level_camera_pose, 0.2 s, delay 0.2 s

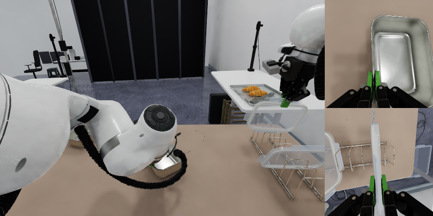R 445 264 564, -8 98 21, 11 -20 97, 13. L -68 451 477, -14 86 50, 85 -15 50, 7. Camera 502, -2 42 91, 100 6 0
R611566391492598521511480597013 L483613369486586550585485550007

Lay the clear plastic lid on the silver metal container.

R603550393484599505518498598000 L483613369486586550585485550000
